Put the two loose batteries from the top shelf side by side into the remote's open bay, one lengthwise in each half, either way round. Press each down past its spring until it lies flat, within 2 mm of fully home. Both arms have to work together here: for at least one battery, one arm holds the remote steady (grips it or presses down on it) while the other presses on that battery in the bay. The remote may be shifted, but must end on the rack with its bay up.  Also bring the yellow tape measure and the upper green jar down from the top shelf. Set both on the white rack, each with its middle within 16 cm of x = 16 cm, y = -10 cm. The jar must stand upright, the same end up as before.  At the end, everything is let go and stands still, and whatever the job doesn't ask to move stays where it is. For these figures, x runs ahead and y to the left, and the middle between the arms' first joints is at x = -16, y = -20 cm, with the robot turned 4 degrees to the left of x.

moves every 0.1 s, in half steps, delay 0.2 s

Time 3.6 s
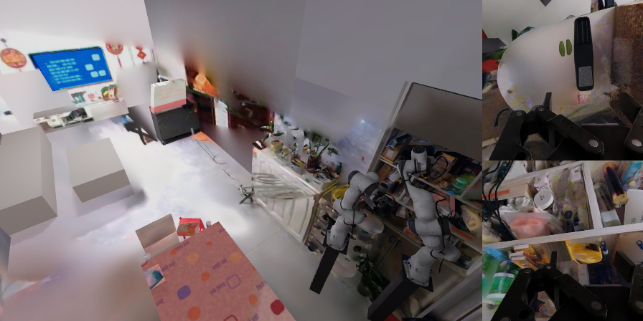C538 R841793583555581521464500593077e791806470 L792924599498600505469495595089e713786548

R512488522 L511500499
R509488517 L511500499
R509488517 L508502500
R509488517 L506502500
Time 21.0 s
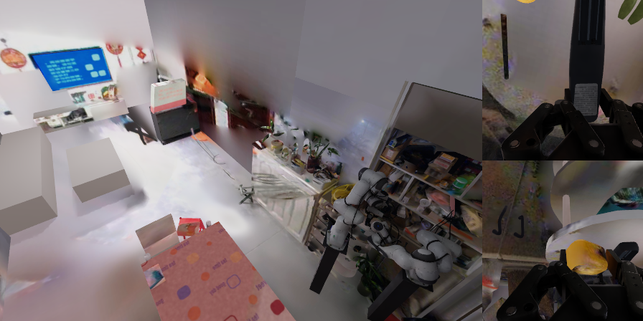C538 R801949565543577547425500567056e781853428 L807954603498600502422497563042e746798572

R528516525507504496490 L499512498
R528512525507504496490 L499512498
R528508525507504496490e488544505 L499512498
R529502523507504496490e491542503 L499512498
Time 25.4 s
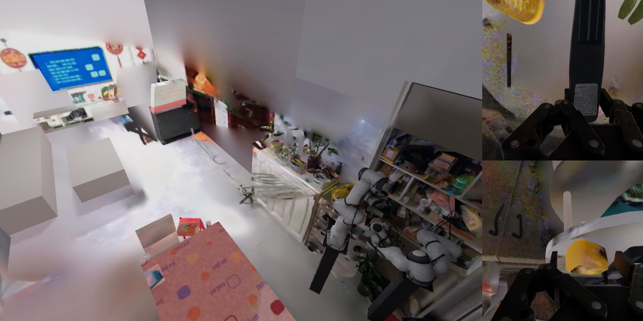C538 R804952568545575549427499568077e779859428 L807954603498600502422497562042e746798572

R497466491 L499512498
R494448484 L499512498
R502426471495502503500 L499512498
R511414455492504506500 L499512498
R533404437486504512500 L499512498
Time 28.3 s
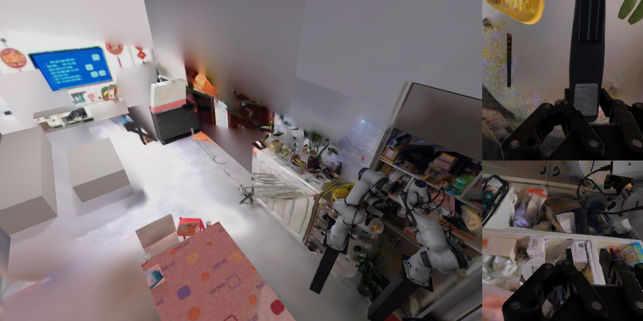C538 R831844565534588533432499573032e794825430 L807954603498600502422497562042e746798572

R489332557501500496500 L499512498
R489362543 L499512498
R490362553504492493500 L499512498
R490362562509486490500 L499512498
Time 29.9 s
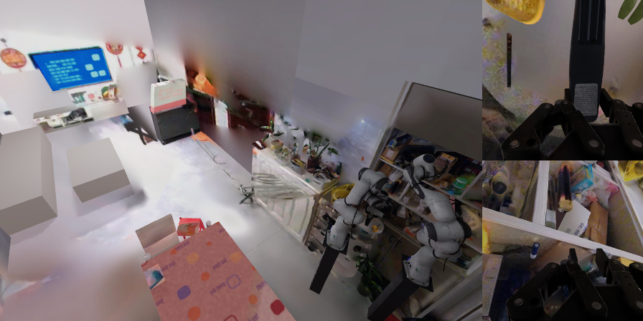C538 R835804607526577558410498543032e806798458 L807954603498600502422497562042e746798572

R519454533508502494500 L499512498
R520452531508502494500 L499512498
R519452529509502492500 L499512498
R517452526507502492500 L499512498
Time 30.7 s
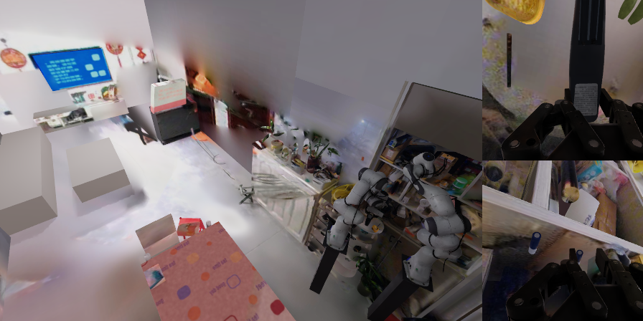C538 R841806615526577558410498543032e809795464 L807954603498600502422497562042e746798572

R511448518507502492500 L499512498
R508448515507502492500 L499512498
R503446509508502494500 L499512498
R502444507508502494500 L499512498
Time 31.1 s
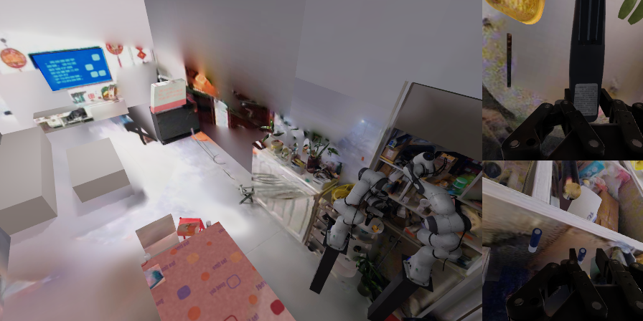C538 R842807617526577558410499543032e810795465 L807954603498600502422497562042e746798572

R503444505508502494500 L499512498
R501444504508502494500 L499512498
R501452504506502493500 L499512498
R499468502 L499512498
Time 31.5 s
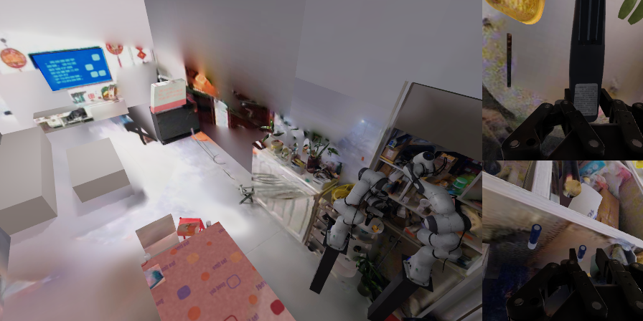C538 R843803617527576560409499542032e810794466 L807954603498600502422497562042e746798572

R501486498 L499512498
R499498496 L499512498
R500504494 L499512498
R499506496 L499512498
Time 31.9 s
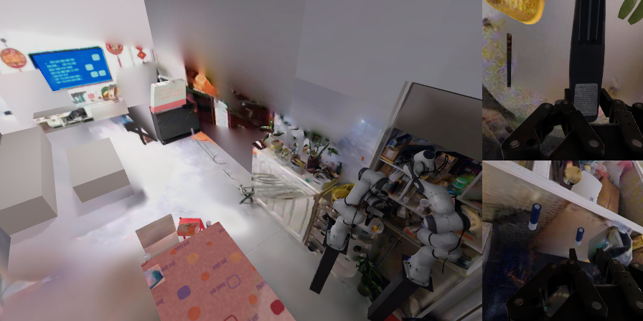C538 R843799618529574561410500543032e810794467 L807954603498600502422497562042e746798572

R499504496 L499512498
L499512498
L499512498
L499512498
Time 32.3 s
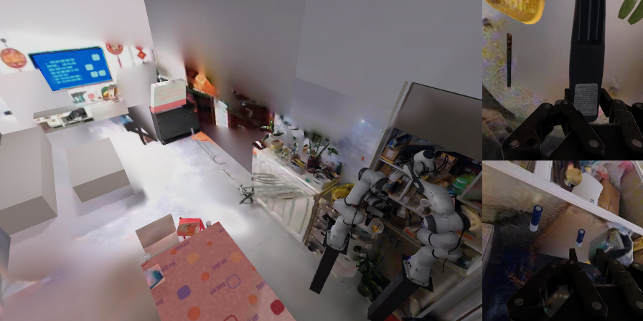C538 R843800618529575560410501543032e810795467 L807954603498600502422497562042e746798572

R501504498 L499512498
R501508498 L499512498
R502514499 L499512498
R502520499 L499512498
R504522499 L499512498
R504524501 L499512498
R503524503 L499512498
R503520505 L499512498
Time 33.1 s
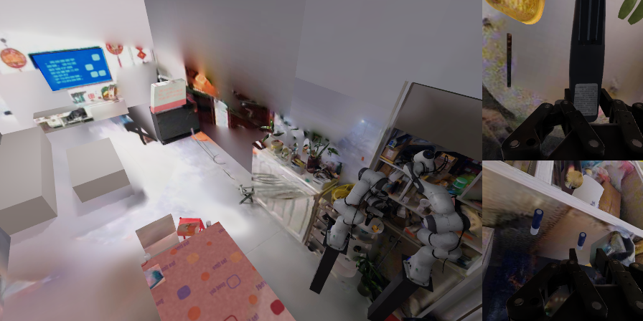C538 R843802617529576559410501543032e810795467 L807954603498600502422497562042e746798572

R504520507 L499512498
R503520509 L499512498
R503520509 L499512498
R503520509 L499512498
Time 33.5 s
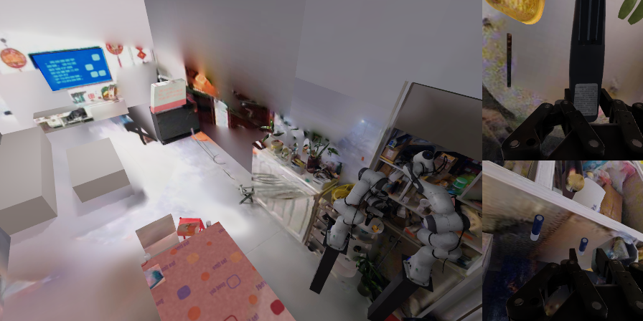C538 R843804618529576558410501543032e810795467 L807954603498600502422497562042e746798572

R503522509 L499512498
R504518507 L499512498
R502518507 L499512498
R503520505 L499512498
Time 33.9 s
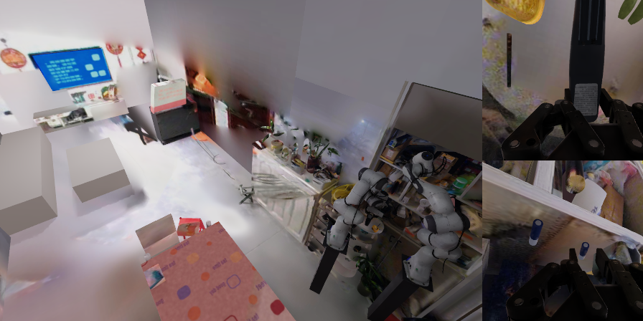C538 R844806618529576558410501543032e810795467 L807954603498600502422497562042e746798572

R503522505 L499512498
R503524505 L499512498
R500500500500500500500 L499512498
R500500500 L499512498
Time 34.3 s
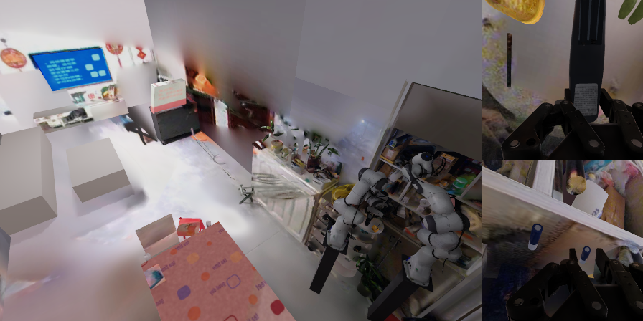C538 R844808619529575559410501543032e809795467 L807954603498600502422497562042e746798572

L499512498
L499512498
L499512498
R500500500500500500468 L499512498
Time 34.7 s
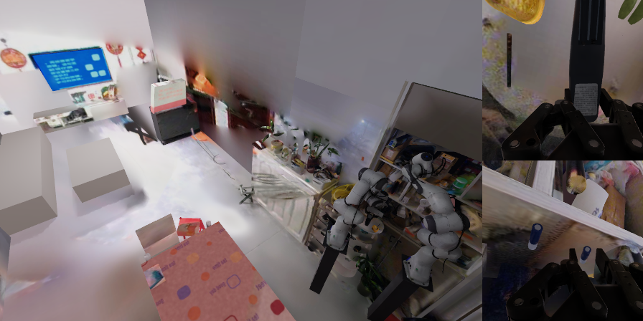C538 R844808619529576559410501543032e809795467 L807954603498600502422497562042e746798572

R499500502500500500468 L499512498
R499500502500500500468 L499512498
R502502501500500500483 L499512498
R501502502500500500491 L499512498
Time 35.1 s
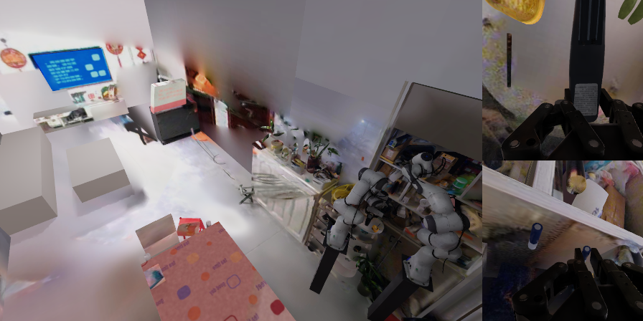C538 R844807619529576559410502543009e809795467 L807954603498600502422497562042e746798572

R501502502500500500491 L499512498
R501502502500500500491 L499512498
R501502502 L499512498
R499502502 L499512498
L499512498
L499512498
R500496500 L499512498
R500492500 L499512498
R497478497 L499512498
R494464492 L499512498
R482452478 L499512498
R473446465 L499512498
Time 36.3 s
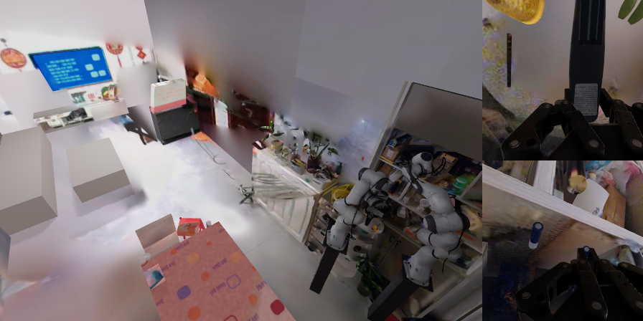C538 R844806619530576558410502543009e810795467 L807954603498600502422497562042e746798572

R458450446504500501491 L499512498
R446456428 L499512498
R449466426 L499512498
R444476414 L499512498
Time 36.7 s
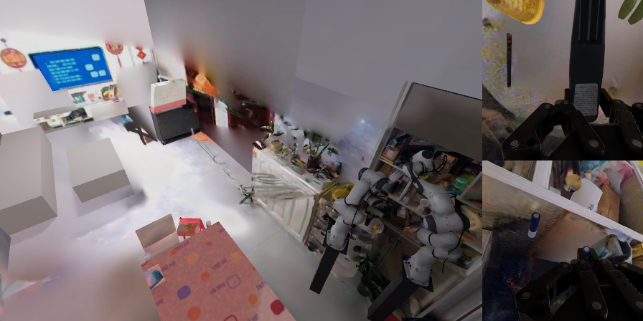C538 R840800616529576558410501543009e809795465 L807954603498600502422497562042e746798572

R442484408503502503491 L499512498
R452492417 L499512498
R460514411502508507491 L499512498
R467534407502514509491 L499512498
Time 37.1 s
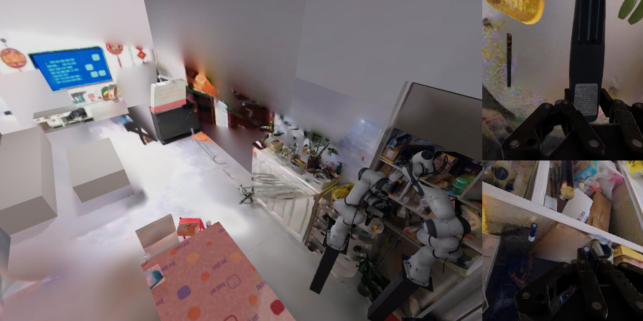C538 R832797606530576558410502544009e806798459 L807954603498600502422497562042e746798572

R475540415502514509491 L499512498
R483554416500518508491 L499512498
R490564414497520510491 L499512498
R495574413497524511491 L499512498
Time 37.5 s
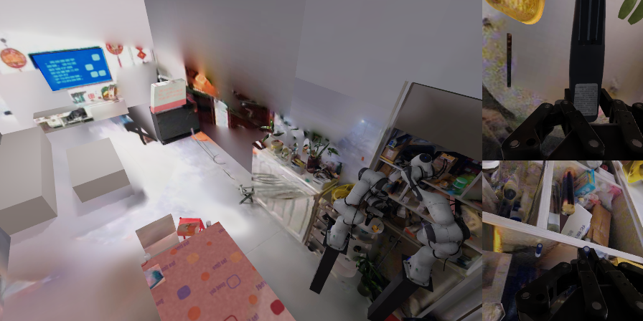C538 R829802596534578552415502552009e802803452 L807954603498600502422497562042e746798572

R495578413497524511491 L499512498
R495582413497524511491 L499512498
R494584415497524511491 L499512498
R493562433499518510491 L499512498
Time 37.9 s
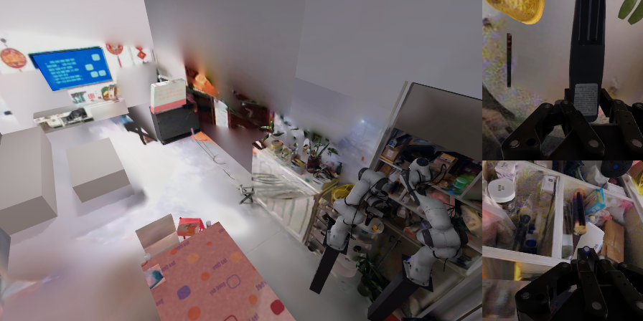C538 R830813585538582543423502563009e798808447 L807954603498600502422497562042e746798572

R494564438502514509491 L499512498
R494570438502512509491 L499512498
R493584433501512511491 L499512498
R491566445502508509491 L499512498
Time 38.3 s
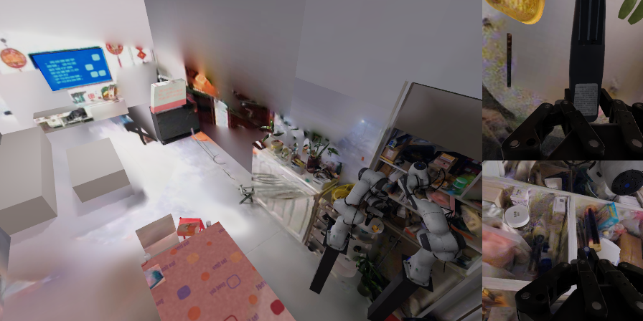C538 R830822578540584536429503570009e795812443 L807954603498600502422497562042e746798572

R493570446504506507491 L499512498
R495576446506502508491 L499512498
R496588443506502508491 L499512498
R496570451507500506491 L499512498
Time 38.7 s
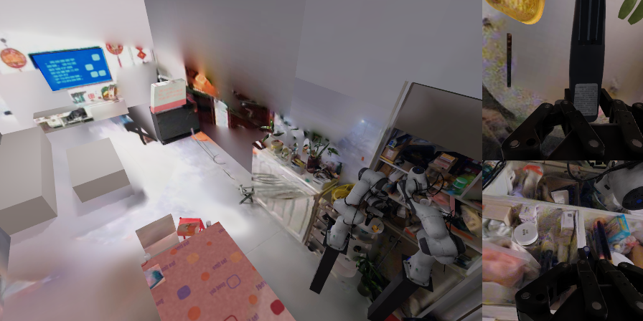C538 R831830573540586533432504573009e794816439 L807954603498600502422497562042e746798572

R499570454508498507491 L499512498
R499574456511498505491 L499512498
R501586454510498507491 L499512498
R501568463511498505491 L499512498
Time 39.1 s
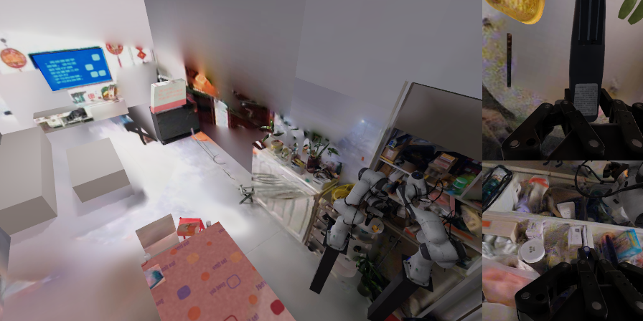C538 R831842566539587530433505574009e794822432 L807954603498600502422497562042e746798572

R503570461511498505491 L499512498
R501572461513498506491 L499512498
R502584457510498507491 L499512498
R502566465513496506491 L499512498
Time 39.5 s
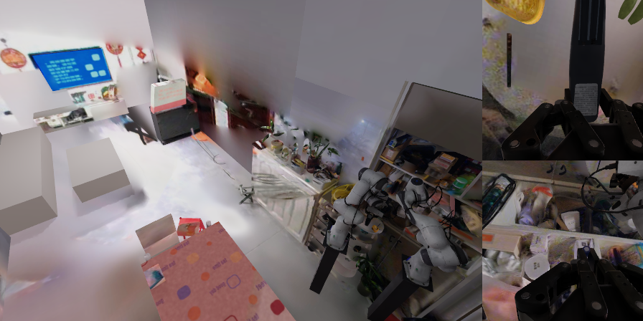C538 R832853561539588528433505574009e795827426 L807954603498600502422497562042e746798572

R501568467513496506491 L499512498
R497574468513496506491 L499512498
R495584467513496506491 L499512498
R488592476513496506491 L499512498
